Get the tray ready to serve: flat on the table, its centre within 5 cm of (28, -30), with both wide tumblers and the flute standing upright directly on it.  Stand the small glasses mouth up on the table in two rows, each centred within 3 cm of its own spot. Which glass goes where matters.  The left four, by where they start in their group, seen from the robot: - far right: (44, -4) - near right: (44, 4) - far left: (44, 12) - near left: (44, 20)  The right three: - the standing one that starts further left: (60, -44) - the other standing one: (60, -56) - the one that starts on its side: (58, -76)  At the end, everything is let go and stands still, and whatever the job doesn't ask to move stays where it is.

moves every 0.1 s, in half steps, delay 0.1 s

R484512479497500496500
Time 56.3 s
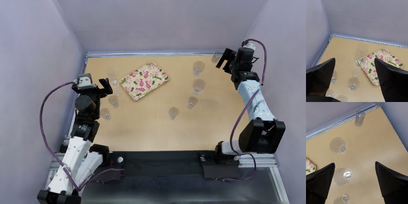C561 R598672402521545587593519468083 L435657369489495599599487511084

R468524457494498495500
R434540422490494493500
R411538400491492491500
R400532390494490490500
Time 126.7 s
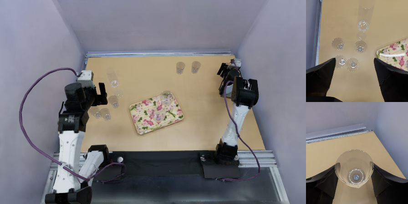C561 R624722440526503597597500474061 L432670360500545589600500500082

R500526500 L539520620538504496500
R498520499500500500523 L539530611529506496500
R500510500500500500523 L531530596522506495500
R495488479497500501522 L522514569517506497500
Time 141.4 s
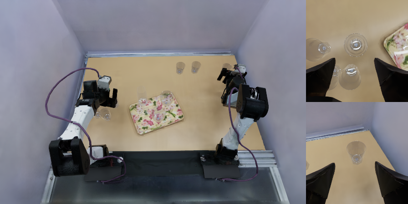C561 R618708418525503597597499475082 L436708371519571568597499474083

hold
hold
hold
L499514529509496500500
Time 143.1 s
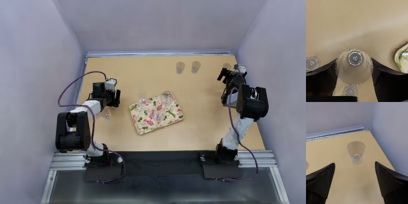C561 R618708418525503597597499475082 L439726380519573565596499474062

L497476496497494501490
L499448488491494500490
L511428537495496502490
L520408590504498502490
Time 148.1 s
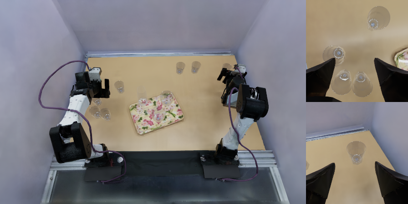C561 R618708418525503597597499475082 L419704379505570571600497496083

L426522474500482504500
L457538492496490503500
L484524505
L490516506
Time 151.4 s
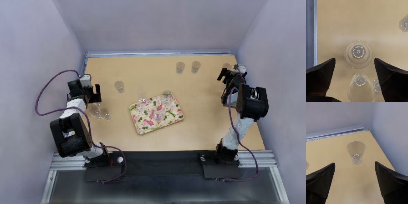C561 R618708418525503597597499475082 L408720382495571570600501507083

L503540526501496498500
L504532520499498497500
L505524512497496496460
L504516506497496496460
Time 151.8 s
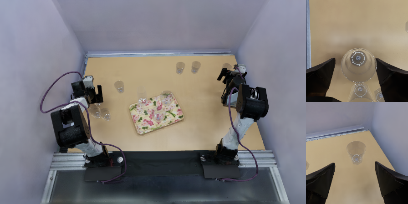C561 R618708418525503597597499475082 L408725385495571570600501506074

L504510504499496497460
L505508503497496496460
L505508503497496496460
L505508503497496496460
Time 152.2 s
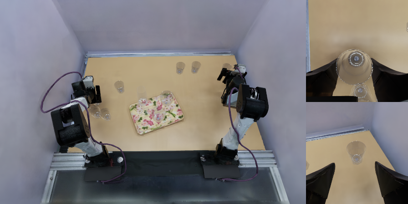C561 R618708418525503597597499475082 L408725385495571570600501507061

L507484495491496496490
L511458487486498493490
L500434531489498495490
L489412577496500498490
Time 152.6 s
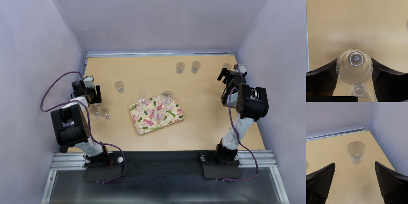C561 R618708418525503597597499475082 L408724384496574567600499507061

L478426630508500502490
L473468649511500501490
L482536603
L491566563499500497490
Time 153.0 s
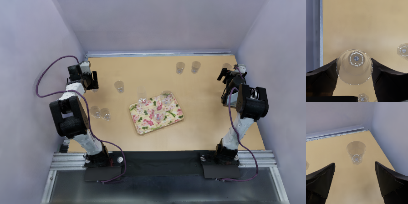C561 R618708418525503597597499475082 L404716405496571571600500505061

L499552529501500498490
L500530522
L505522513504502500490
L509526504501504498490
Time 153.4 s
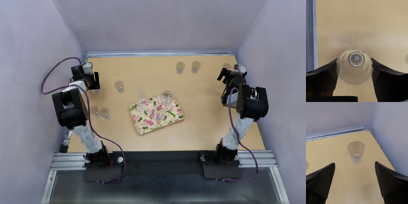C561 R618708418525503597597499475082 L403723407496571570600500505061

L508524502
L508518502
L509510504
L508508506
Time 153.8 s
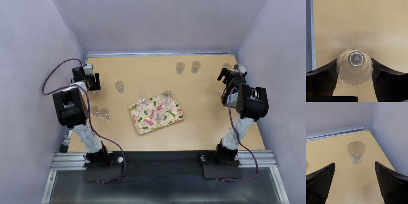C561 R618708418525503597597499475082 L403725407496572570600500505061

L509508504
L509508504
L509508504
L509508504
L509508504
L509508504
L507508504
L508504502
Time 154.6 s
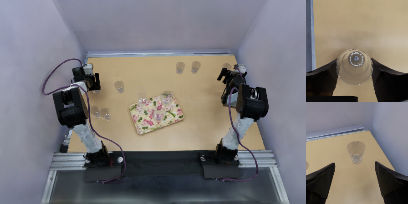C561 R618708418525503597597499475082 L404726408497571570600500505061

L507506499
L507506499
L507506499
L505506498
L505506498
L505506498
L505506498
L505506498
L505506498
L505506498
L505504498
L504506496
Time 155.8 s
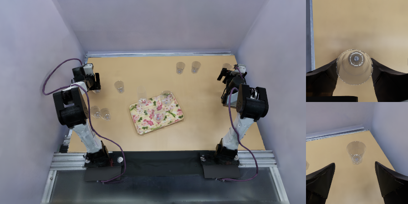C561 R618708418525503597597499475082 L404725408497571571600499505061

L504506496
L501496503502500501523
L496488507504498502523
L500474469496492500522
L499456430486484497500
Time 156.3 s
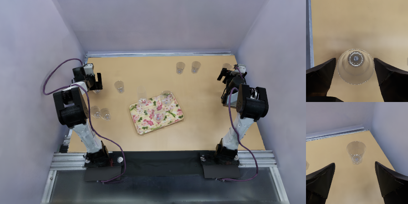C561 R618708418525503597597499475082 L404726408498571570600499504083

L502426383480468499500
L503390350481452502500
L513378330484430505500
L524392320484414505500
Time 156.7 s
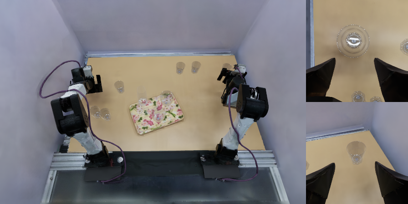C561 R618708418525503597597499475082 L407714393490575565599498517083

L542432311480402504500
L549466303475392501500
L553480312479390498500
L554478324485390499500
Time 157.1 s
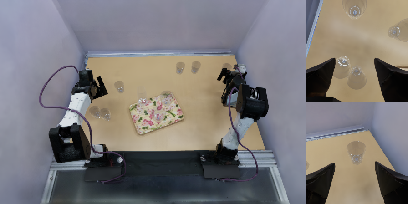C561 R618708418525503597597499475082 L421703371471579554587497550083

L544496357491404500500
L532508386496420500500
L502520432497444505500
L482532460498464508500
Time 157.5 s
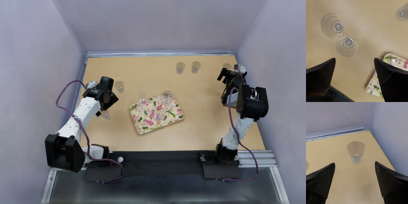C561 R618708418525503597597499475082 L435705356463584539568495574083

L467526472496476512500
L467514481497484514500
L469496491502488514500
L470492494502490514500
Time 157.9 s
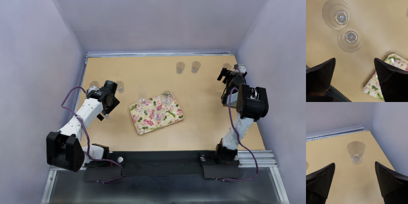C561 R618708418525503597597499475082 L435709353461585535563497577083

L468492493502490514500
L468492493502490514500
L468492493502490514500
L468492493502490514500
L468492493502490514500
L470492492502490514500
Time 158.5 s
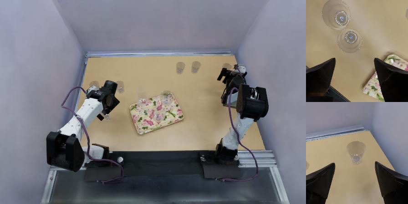C561 R618708418525503597597499475082 L434709354460585535563497578083

L475494492501492512500
L482496491500496509500
L487498489499498506500
L489498490
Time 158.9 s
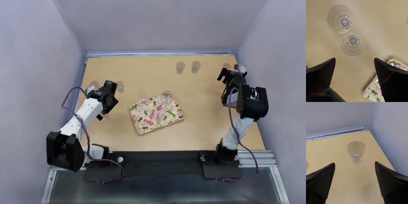C561 R618708418525503597597499475082 L432709354456583535561499579083

L491496491
L490494493
L490494493
L492494494
L492494494
L492494494
L492494494
L492494494
L493494492
L495496493
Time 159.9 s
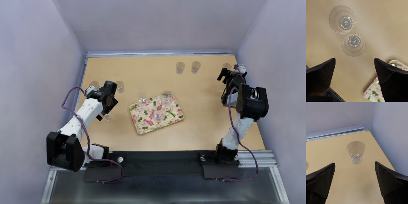C561 R618708418525503597597499475082 L431708354455582535561499580083

L495498493
L496500494
L496500494
L496500494
L501526512502506496500
L504552529505512494500
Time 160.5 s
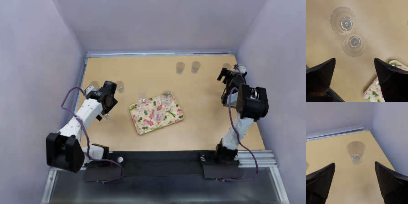C561 R618708418525503597597499475082 L431708353455582535560499580083

L497578534505512494500
L494586539505510494500
L495576538504508493500
L497564530501508494500
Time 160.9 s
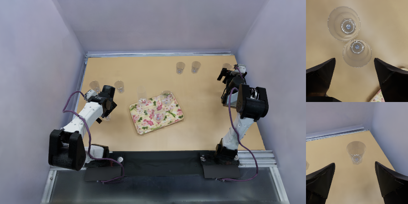C561 R618708418525503597597499475082 L427721354454582533560501580083

L502544523501508494500
L504534515499506493500
L508522511499506493460
L511516510499506493460
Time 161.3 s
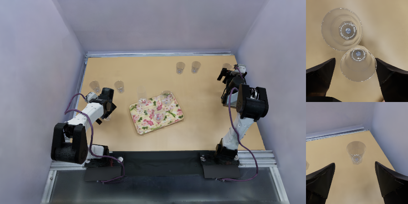C561 R618708418525503597597499475082 L425726355453582533560502580073

L513512509499508493460
L513512506498508495460
L513512506498508495460
L513512506498506495460
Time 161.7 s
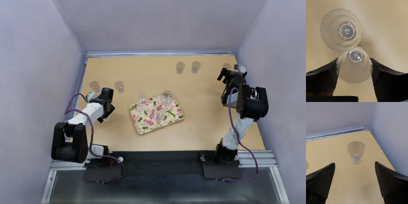C561 R618708418525503597597499475082 L425726355454582533560501580061

L509480491491504496490
L505448476484502496490
L499414511487490498490
L496382558498478499490
L491406616506466501490
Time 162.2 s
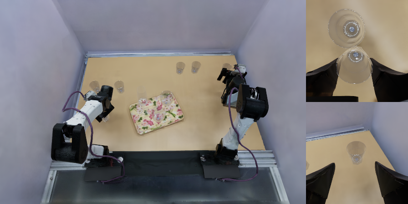C561 R618708418525503597597499475082 L425716357453583530558504581061

L488452641502458501490
L485500647495454502490
L485518647493452501490
L488520650502456501490
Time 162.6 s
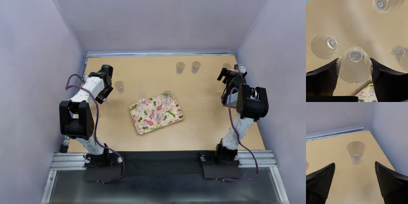C561 R618708418525503597597499475082 L424713382447583519541504591061

L490524651506460501490
L491538616509472500490
L496552585511482501490
L495554533504490500490
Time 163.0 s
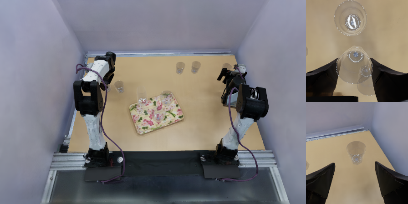C561 R618708418525503597597499475082 L423719403445582514526501597061

L497544519504496502490
L498534513
L499536502499500502490
L499530502
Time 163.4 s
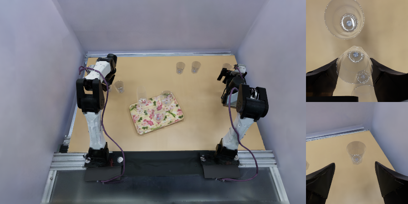C561 R618708418525503597597499475082 L423724404445582514525500597061

L500520504
L499514506
L500512504
L500512504
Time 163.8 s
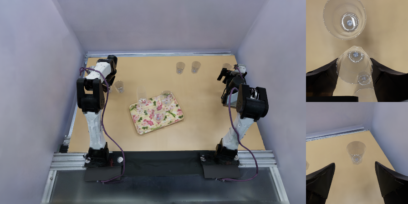C561 R618708418525503597597499475082 L423725404445582514525501597061

L500512504
L500512504
L500512504
L500512504
L500512504
L500508504
L501504503
L501504503
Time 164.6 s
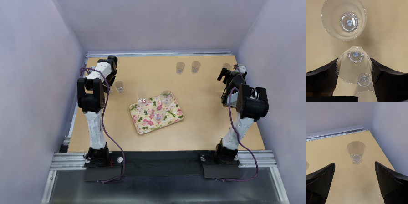C561 R618708418525503597597499475082 L422726404444582513524501597061

L501504503
L501504503
L501502503
L501502503
L501504503
L501504503
L501504503
L501502503
L501504503
L501504503
L501504503
L501502503
L501500503502500501524
L501498503502500501524
L498460486495500502523
L498420463486502502500
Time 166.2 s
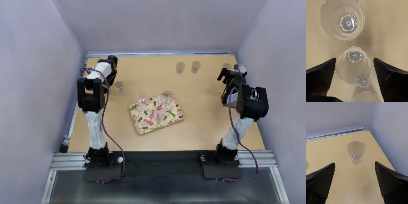C561 R618708418525503597597499475082 L422726404444582514524501597083

L498370454485508504500
L497328456487514505500
L500312446496522507500
L503302435505528509500
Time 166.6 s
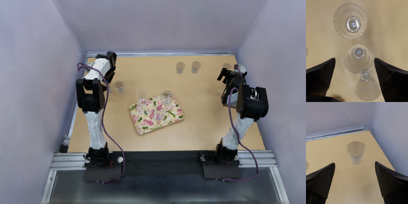C561 R618708418525503597597499475082 L421712403443581511527505596083

L504330406514534512500
L506362389522540513500
L505432360517542515500
L502472360518542513500
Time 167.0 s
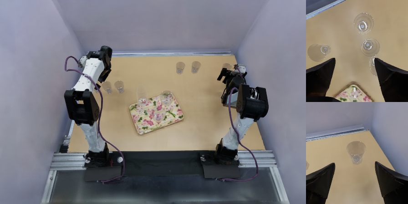C561 R618708418525503597597499475082 L421693385441577525540501592083

L501512367518542513500
L502534374516540512500
L501550404516536508500
L497558434514530503500
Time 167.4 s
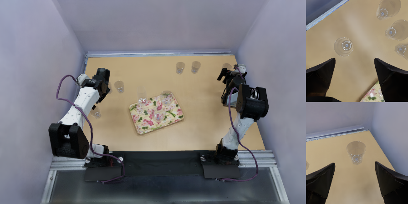C561 R618708418525503597597499475082 L420700360442573537555501583083

L487554467508518502500
L484552483501508503500
L490526502
L498510508504506497500
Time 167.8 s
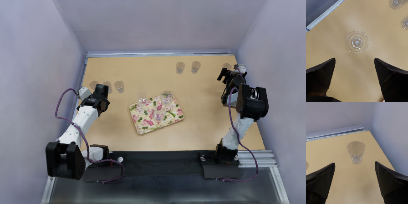C561 R618708418525503597597499475082 L417709354442571540559502581083

L504498511504506497500
L505498507502506496500
L505500503502506496500
L505500503500506496500
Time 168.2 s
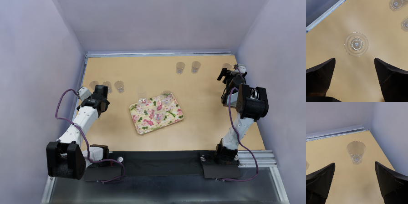C561 R618708418525503597597499475082 L417709355442570541559501581083

L506500501500506496500
L506500501500506496500
L506500501500506496500
L506500501500506496500
L506500501500506496500
L506500501500506496500
L506502501500504496500
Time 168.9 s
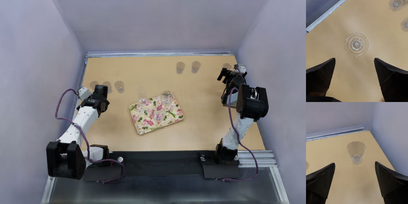C561 R618708418525503597597499475082 L417709355442570541559502581083

L508500502502504496500
L508500502
L506500501
L506500501
L506500501
L506500501
L506500501
L506498501
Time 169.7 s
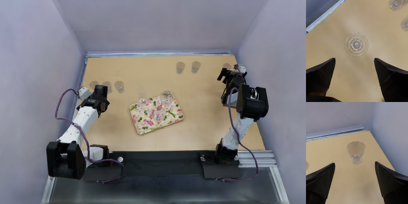C561 R618708418525503597597499475082 L417710355443571541560502580083

L506498501
L504498500
L504498500
L504498500
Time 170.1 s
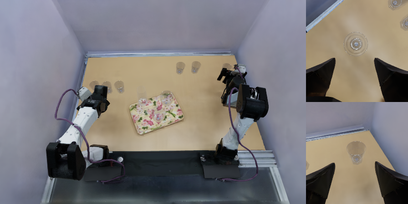C561 R618708418525503597597499475082 L417710355443571542560501580083

L496518527506504496500
L485538553513508495500
L472562556511506496500
L465576552507506499500
L471566541504504500500
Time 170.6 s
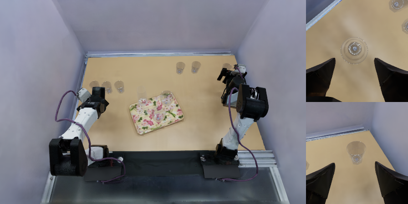C561 R618708418525503597597499475082 L413719358444571543560499580083

L476552530503504499500
L484534523502502501500
L488526514500500500500
L494518508500500500460
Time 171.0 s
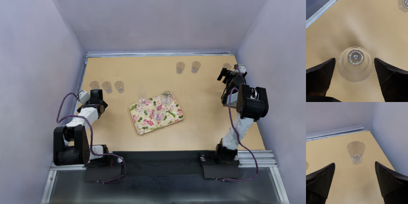C561 R618708418525503597597499475082 L410726361444572542561500579083

L496510504498500499460
L498504504500500500460
L498504504500500500460
L498504504500500500460
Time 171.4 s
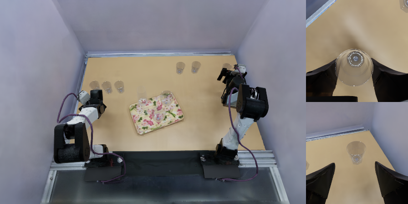C561 R618708418525503597597499475082 L410727361444572542561501579061

L498504504500500500460
L499478488492498498490
L498452472483496498490
L479408496485484499490
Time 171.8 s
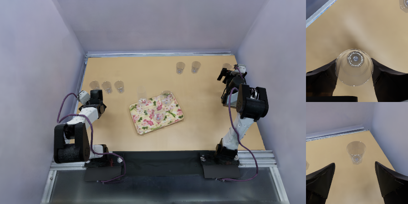C561 R618708418525503597597499475082 L410727359444573540561503579061

L461368530494472504490
L434376579502458505490
L418410598500448504490
L407458601491442505490
